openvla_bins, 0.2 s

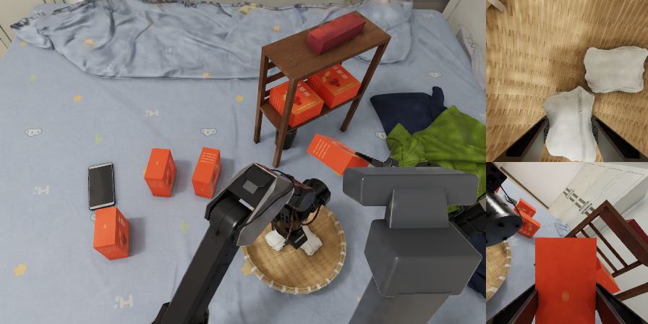R 273 8 765, -56 -51 66, 42 -86 -31, 49. L 104 203 862, -8 52 85, 64 69 -35, 44. Camera 876, 2 -53 -85

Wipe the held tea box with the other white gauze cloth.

128 128 128 128 128 128 13 129 118 112 129 129 127 0
